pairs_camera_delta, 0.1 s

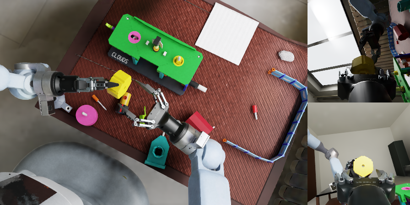R -69 -26 925, -77 -61 -21, 54 -78 30, 81. L -92 -50 916, 97 2 -24, 24 -10 97, 66. Camera 1118, 0 -15 -99

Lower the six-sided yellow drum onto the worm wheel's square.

R: position x=-1 y=-1 z=-2 rotation rx=+0.2 ry=+0.0 rz=+0.1 | L: position x=+0 y=+1 z=+1 rotation rx=-0.1 ry=-0.1 rz=+0.0 grip=-41
